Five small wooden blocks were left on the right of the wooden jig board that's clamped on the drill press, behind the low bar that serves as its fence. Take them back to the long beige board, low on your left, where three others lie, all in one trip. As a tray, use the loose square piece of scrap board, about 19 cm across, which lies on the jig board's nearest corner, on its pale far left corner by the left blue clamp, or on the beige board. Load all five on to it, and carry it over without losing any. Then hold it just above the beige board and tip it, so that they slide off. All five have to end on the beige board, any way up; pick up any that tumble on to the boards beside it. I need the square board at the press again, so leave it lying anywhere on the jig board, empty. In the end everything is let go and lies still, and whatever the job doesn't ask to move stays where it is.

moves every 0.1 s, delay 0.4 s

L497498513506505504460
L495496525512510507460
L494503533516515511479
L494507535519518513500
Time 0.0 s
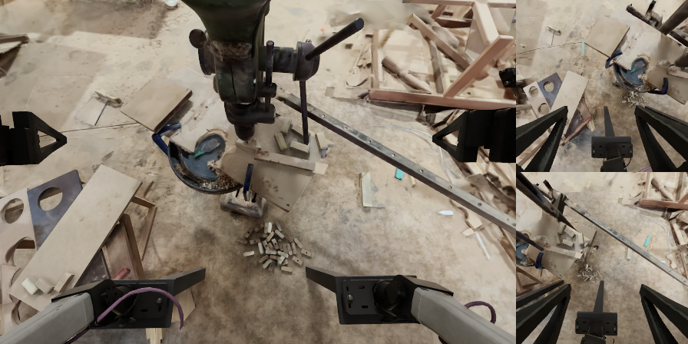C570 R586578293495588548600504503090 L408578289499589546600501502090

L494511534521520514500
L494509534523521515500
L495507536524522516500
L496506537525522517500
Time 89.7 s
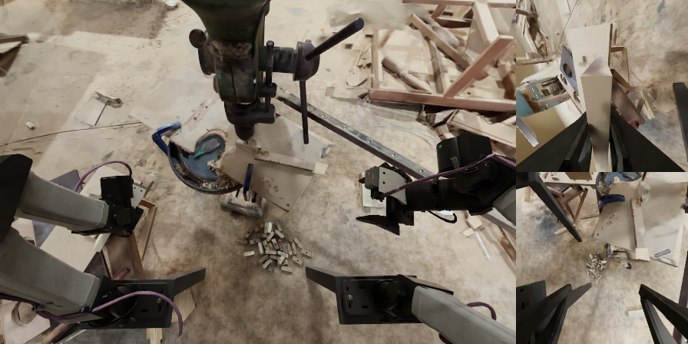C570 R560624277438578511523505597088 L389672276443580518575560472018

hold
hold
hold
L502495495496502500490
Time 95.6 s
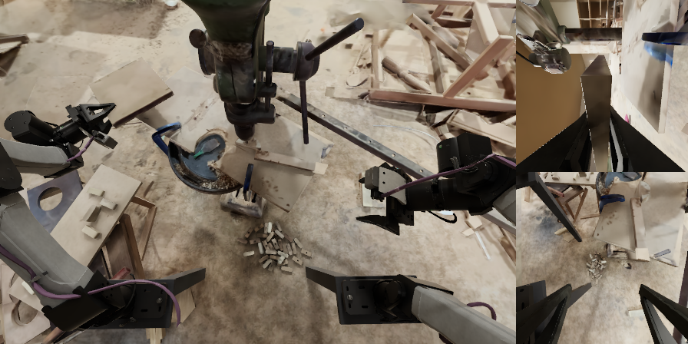C570 R560624277438578511523505597088 L398630346578499563500600501018

L502518499
L500519499
L500521499
L501521498
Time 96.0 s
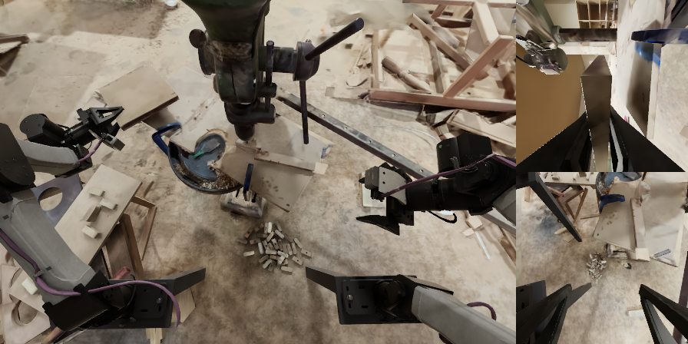C570 R560624277438578511523505597088 L399635347579500562501600500018

L501520498
L501518498
L500515498
L501513498
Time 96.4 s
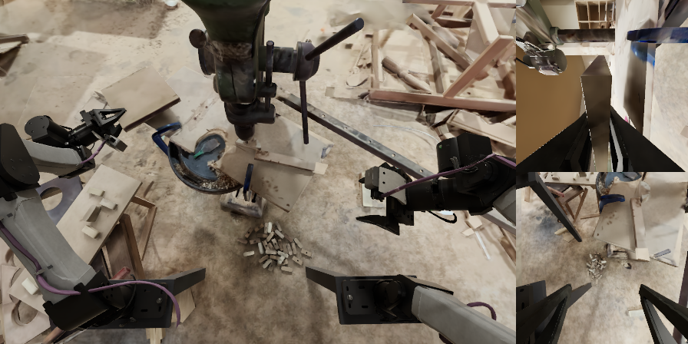C570 R560624277438578511523505597088 L399637347579499562500600501018

L501512498
L501512498
L501512498
L501511498
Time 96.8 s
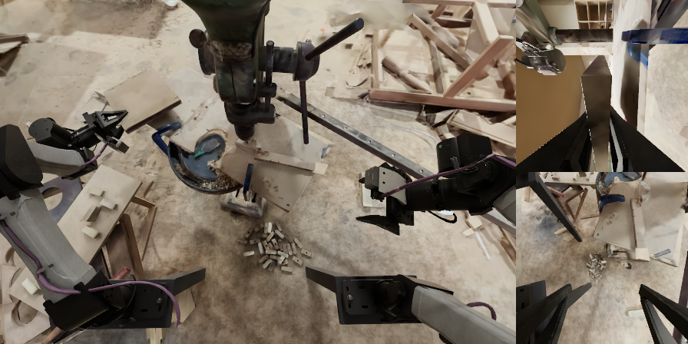C570 R560624277438578511523505597088 L399639347579499562500600501018

L500506499
hold
hold
hold
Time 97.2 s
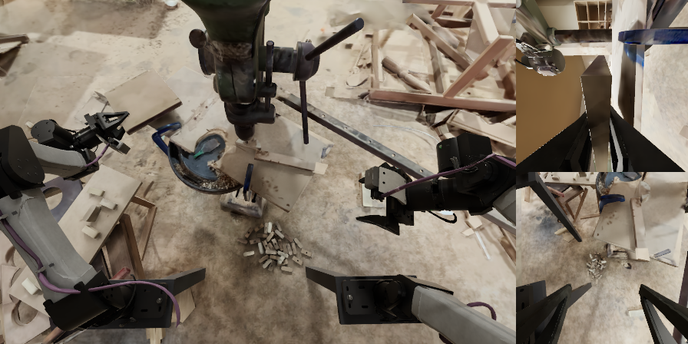C570 R560624277438578511523505597088 L400641347579499562500600501018

hold
hold
hold
L499506500
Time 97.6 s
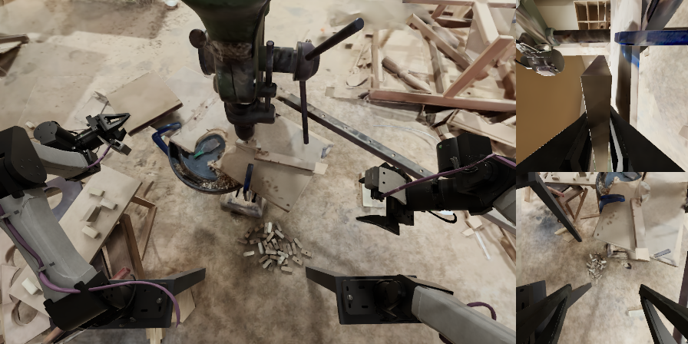C570 R560624277438578511523505597088 L400642347579499562500600501018

L497513500
L497518500
L498521499499499500490
L499517498
L498513499
L497510500
L498509500
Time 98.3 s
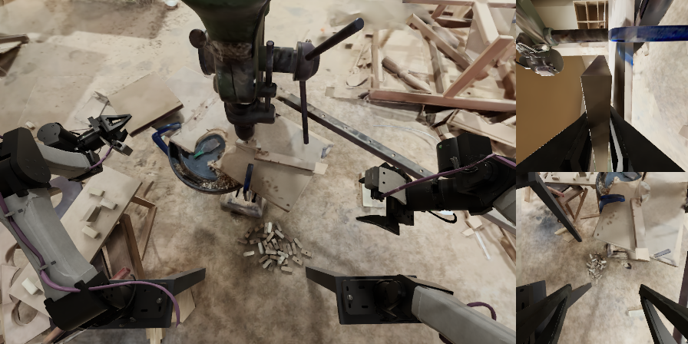C570 R560624277438578511523505597088 L399647347579499562500600501018

L498506499
L498503499
L498502499
L498502499
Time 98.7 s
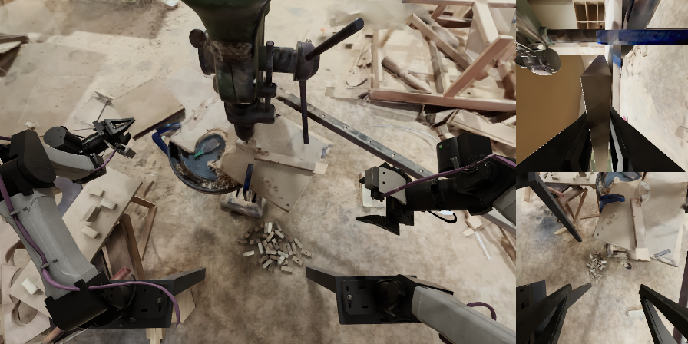C570 R560624277438578511523505597088 L399650347579500562500600500018

L498502499501499501540
L499502500500499500540
L499502500500500500540
L499503500499500499521
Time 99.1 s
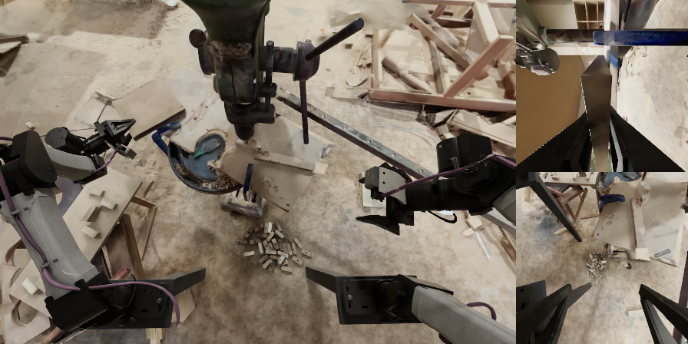C570 R560624277438578511523505597088 L400650347579500562500600500018

L500503499498500499515
L500504498498500499505
L500503498
L500503499497500498500
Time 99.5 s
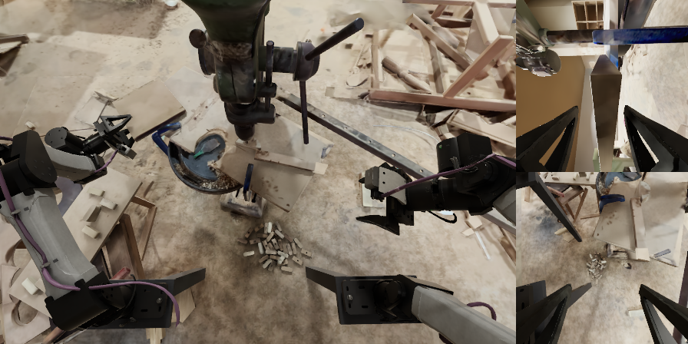C570 R560624277438578511523505597088 L399650347579499562499600502066

L500503499497500498500
L500502499
L500502499
L500502499
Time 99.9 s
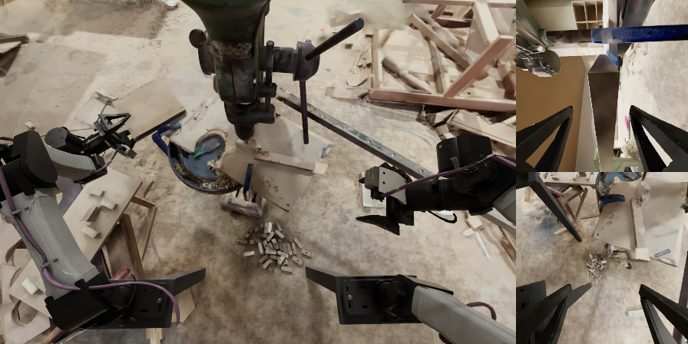C570 R560624277438578511523505597088 L399650347579499562499600503076

L500501499
L492500491501500500500
L484500483502500501500
L473499477502496502500
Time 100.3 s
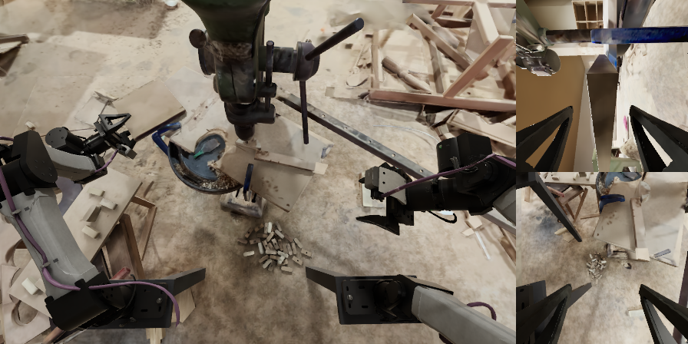C570 R560624277438578511523505597088 L399651347579500562499600501076

L467498473502494502500
L465496473503493502500
L476488485505496504500
L478481490502494502500
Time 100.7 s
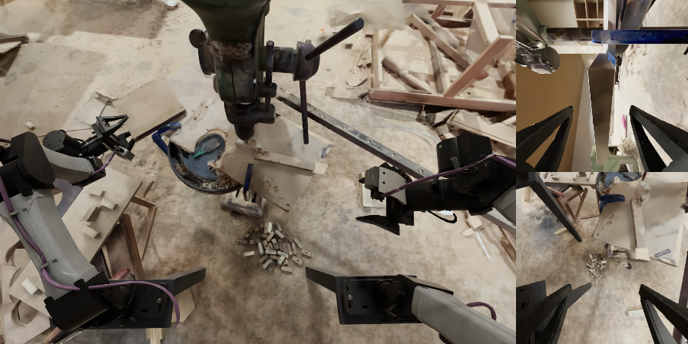C570 R560624277438578511523505597088 L395652344576500565501600499076

L478479491497492498500
L477463498494489494500
L474447506492486493500
L476437511490484491500
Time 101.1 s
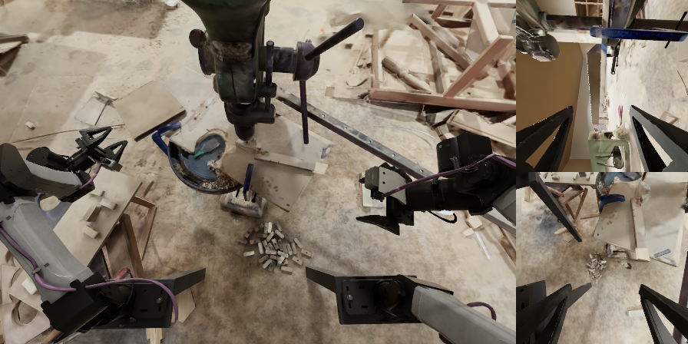C570 R560624277438578511523505597088 L384655336570500572504600496076

L482435512487484489500
L489441510485484488500
L494449506483483486500
L498457502482483485500
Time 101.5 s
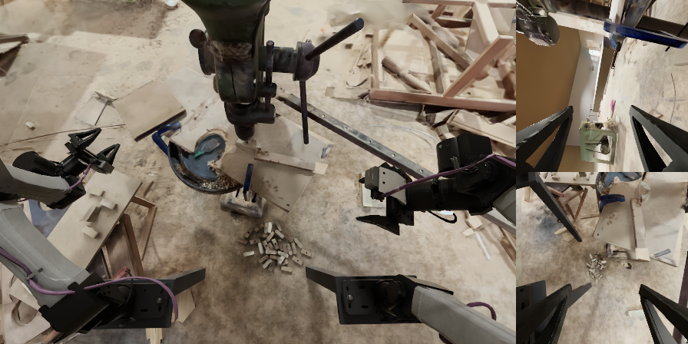C570 R560624277438578511523505597088 L380649333562502578514598486076

L501461499482483485500
L506465497481484485500
L508466494481485486500
L510469491481485486500
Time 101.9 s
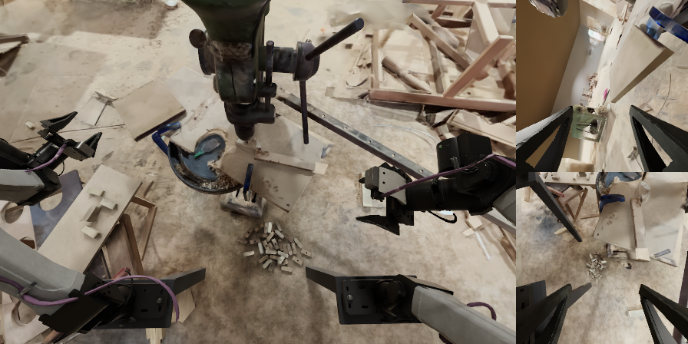C570 R560624277438578511523505597088 L375633335548508587529592475076

L511472487481484486500
L514477484481484486500
L516479482480484486500
L516480479480484487500
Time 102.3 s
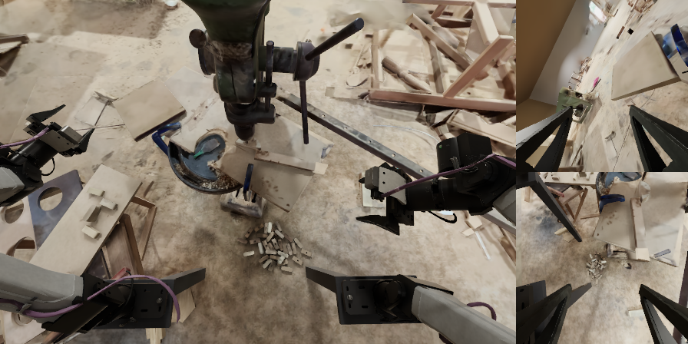C570 R560624277438578511523505597088 L377623333536520591547580464076

L516481477480484487500
L517481474480483487500
L519482472480483487500
L520481470480482487500
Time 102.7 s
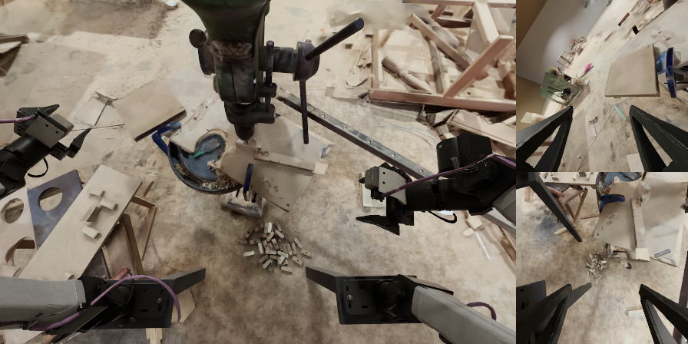C570 R560624277438578511523505597088 L380617328525534591564564458076

L520478469480482488500
L520472468480482489500
L519465469481481490500
L520458467483481490500
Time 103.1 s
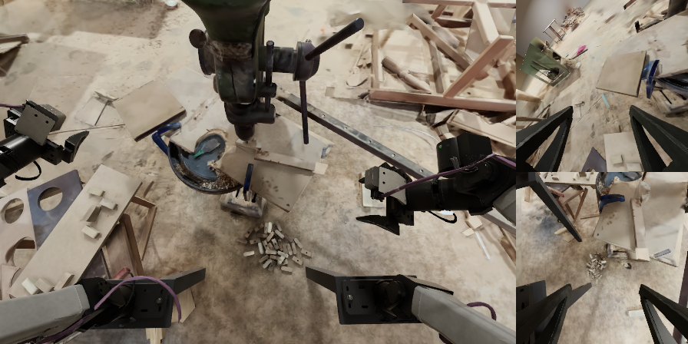C570 R560624277438578511523505597088 L386612319515552584580544459076

L522457464483480490500
L523457461482479490500
L524457459482479490500
L524455461484480491500
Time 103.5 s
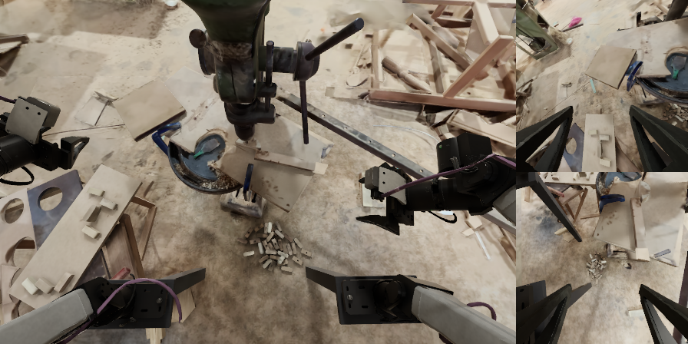C570 R560624277438578511523505597088 L391606311509566575590527465076

L524454462486481492500
L524454465488482493500
L524455467490484494500
L520464472492486495500
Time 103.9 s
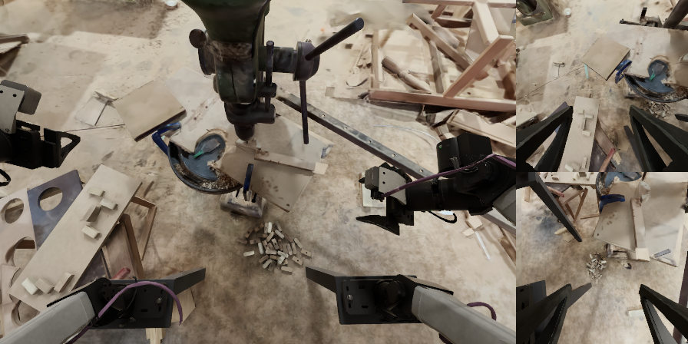C570 R560624277438578511523505597088 L398594302503578562597513479076

L515474477492489496500
L509487484494492497500
L504491490497496499500
L502492494
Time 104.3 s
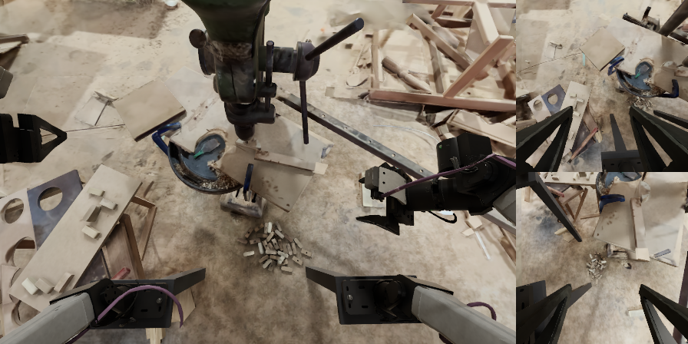C570 R560624277438578511523505597088 L405580294500585553600504494076

L502489498503500501500
L502488501505501502500
L502487502505501502500
L502488502505501502500
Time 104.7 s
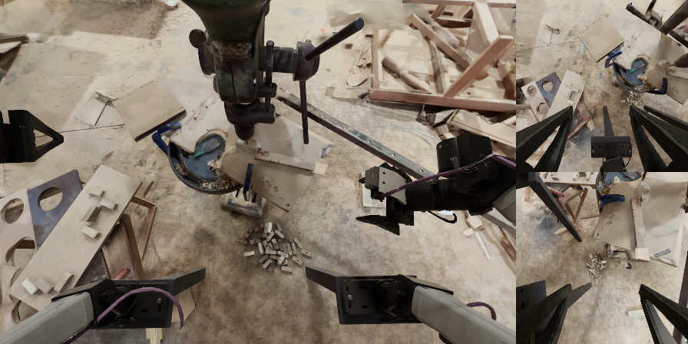C570 R560624277438578511523505597088 L408578289500589545600499502076

L501490502505501502500
L500493500503501501500
L500495500
L500497501
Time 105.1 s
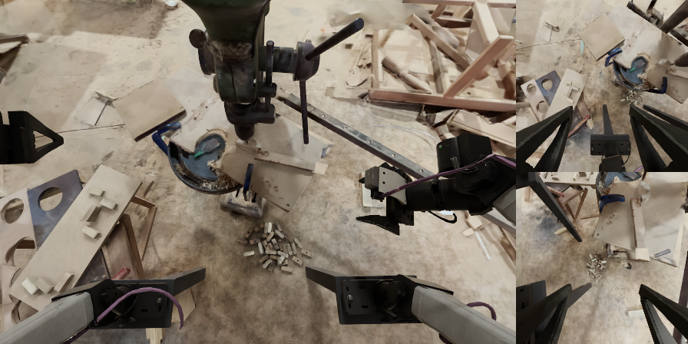C570 R560624277438578511523505597088 L408578289499590545600499502076

hold
hold
hold
L491507508503496500507
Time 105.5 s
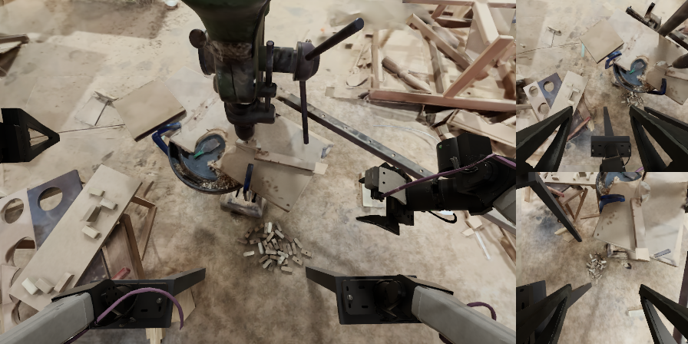C570 R560624277438578511523505597088 L409576289499588547600500502076

L482513514505492501507
L476527513503489500500
L472536510500487499500
L471540507498486498500
L477529506499489498500
L477529505499489498500
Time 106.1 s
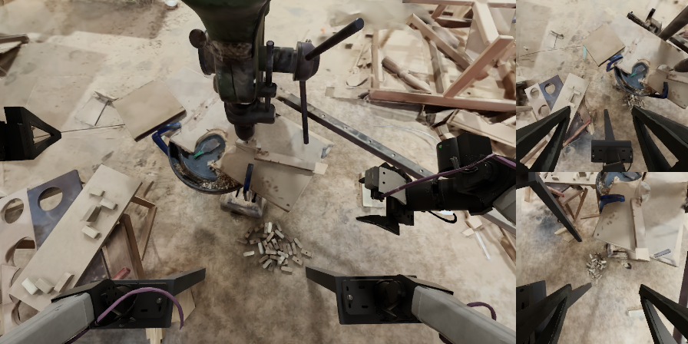C570 R560624277438578511523505597088 L407577291497587550600501505082

L476533505499488498500
L473543503497487497500
L478538503496489497500
L477537504497489498500
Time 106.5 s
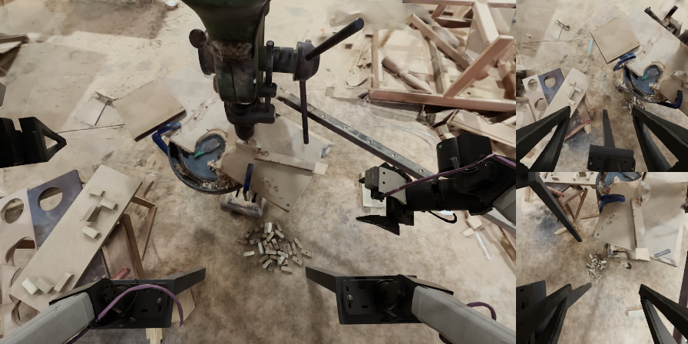C570 R560624277438578511523505597088 L399588292492588548599500516082

L476539504497488498500
L473546501496486497500
L477540500496488497500
L477540500496488497500
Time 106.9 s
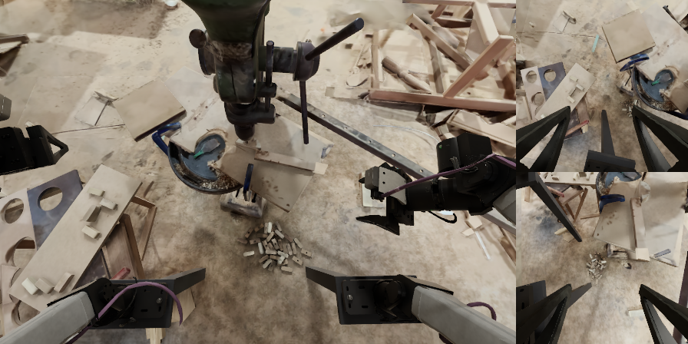C570 R560624277438578511523505597088 L393597292489589545597499526082

L476540499497487497500
L473545498496486497500
L478541496496488497500
L478540497497488497500
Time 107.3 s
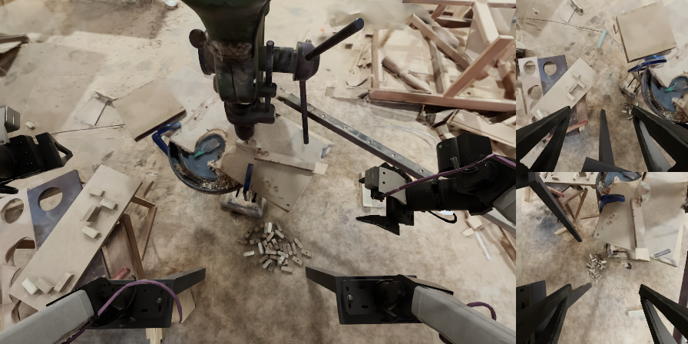C570 R560624277438578511523505597088 L386608293486590541593498536082

L478541496497487498500
L475547495496486497500
L480542494496488497500
L479541493497488497500
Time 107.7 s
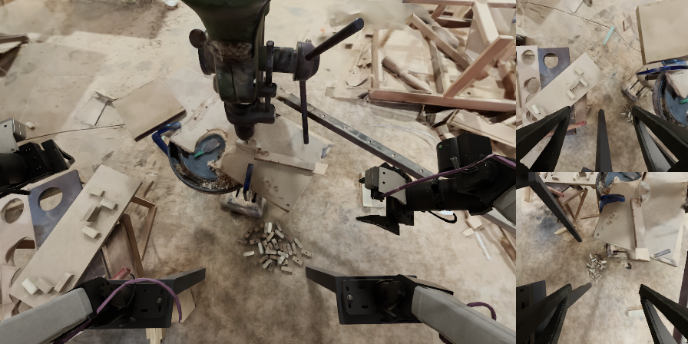C570 R560624277438578511523505597088 L379618292484591537589497546082

L479541493497487498500
L477547491496486497500
L482543491496488497500
L482543490496488497500
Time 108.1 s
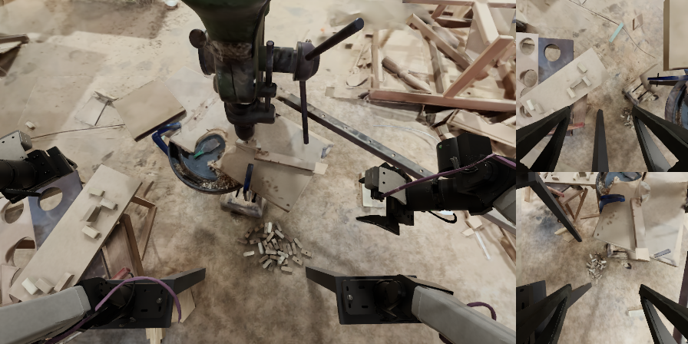C570 R560624277438578511523505597088 L373629292481592533583497555082

L481543490497487497500
L479548488496486497500
L485543487496487497500
L486544486496487497500
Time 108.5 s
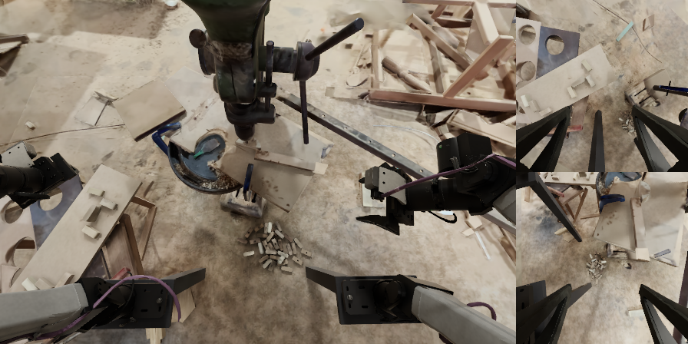C570 R560624277438578511523505597088 L366639291480593530577497564082

L485544486496487497500
L482550484496486496500
L486543484496488496500
L486541486496488497500
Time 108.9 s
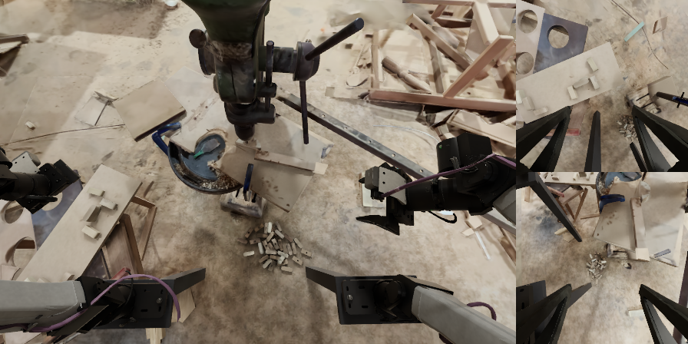C570 R560624277438578511523505597088 L360650290478594526570497572082

L485540488497488497500
L484546487496487497500
L488541486495489497500
L489540485495489497500
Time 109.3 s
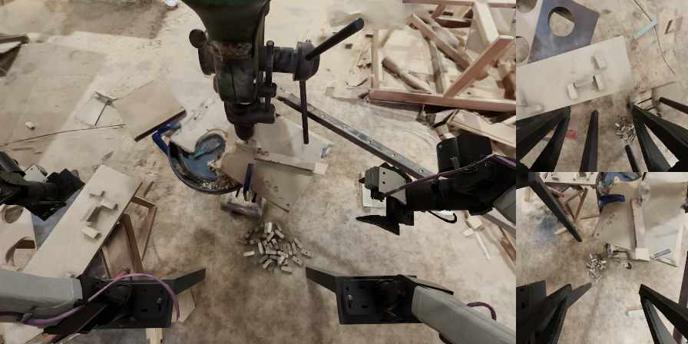C570 R560624277438578511523505597088 L356662287478595521562497579082

L489538486496489497500
L488538485496489497500
L492537483496490496500
L496531484496492496500
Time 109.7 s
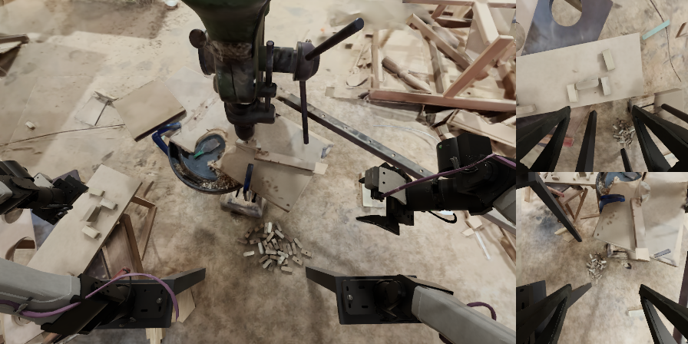C570 R560624277438578511523505597088 L351674285479596516553498584082

L498527486496493497500
L499524487496494497500
L501523487496494497500
L502522486496494497500
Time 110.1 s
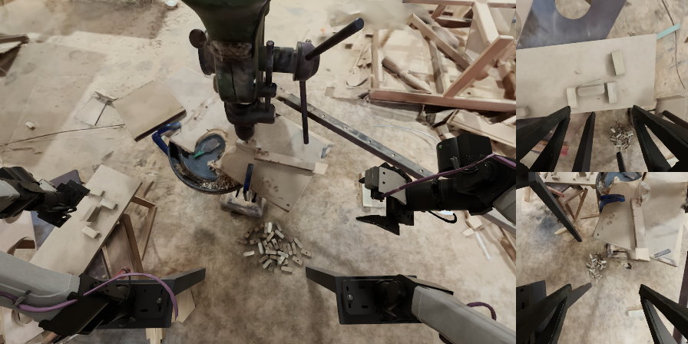C570 R560624277438578511523505597088 L347682283479597514547498588082

L503522485496494496500
L503522485496494496500
L503522485495495496500
L505520485495495496500
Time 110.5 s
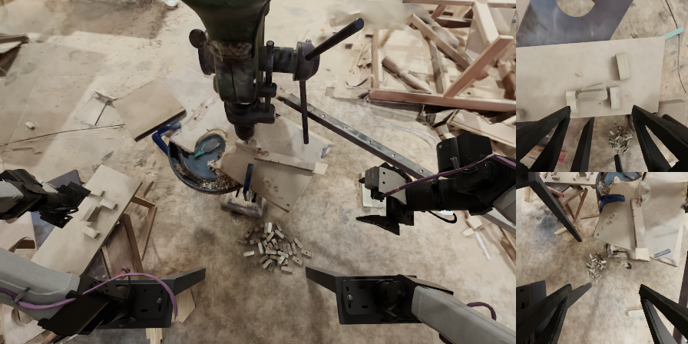C570 R560624277438578511523505597088 L344686283478597513544498590082

L506517485495496496500
L508515485496496496500
L508514485496497496500
L508514485496497496500
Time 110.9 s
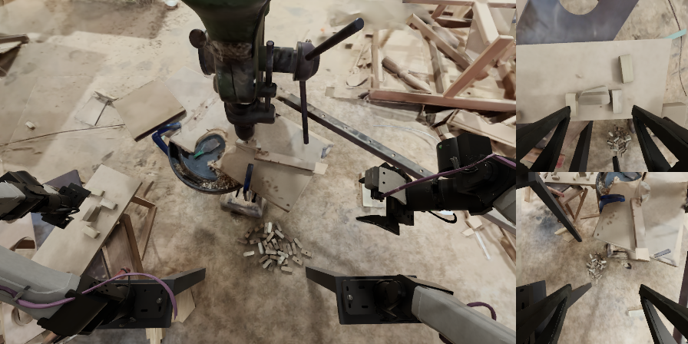C570 R560624277438578511523505597088 L343689283478597512542498591082

L509514485496497496500
L509513487496497497500
L507509490497498497500
L506505494498499498500
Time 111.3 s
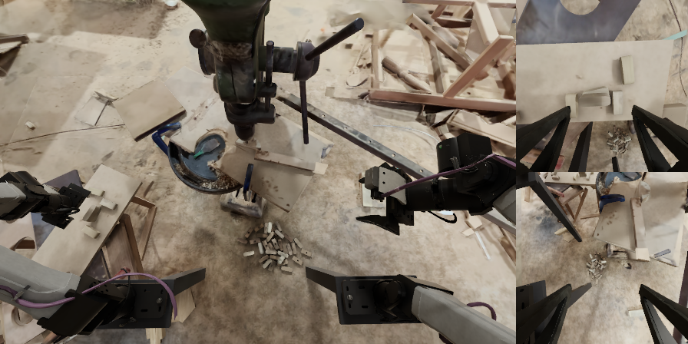C570 R560624277438578511523505597088 L343689283478597512541498591082

L505503496
L504502496
L503501497
L502501499
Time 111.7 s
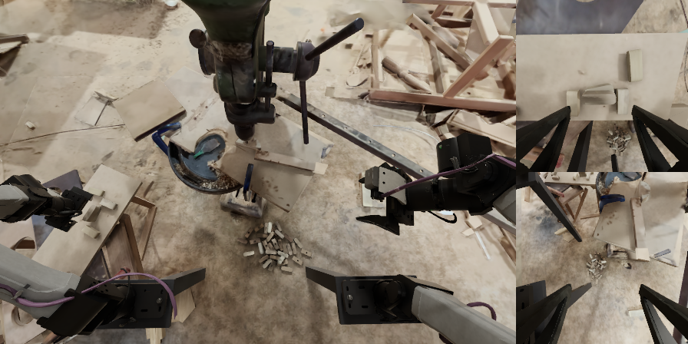C570 R560624277438578511523505597088 L344692280479597509539499592082

hold
hold
L498509500
L496518500
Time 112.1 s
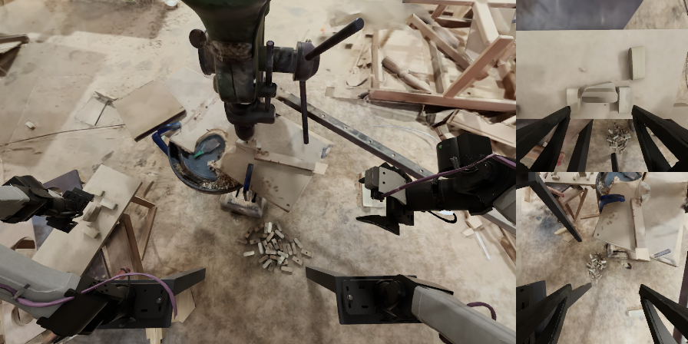C570 R560624277438578511523505597088 L344692279480598509539500592082

L495524501
L491524504
L488517509503501504500
L485512511503501505500
L486507511503501505500
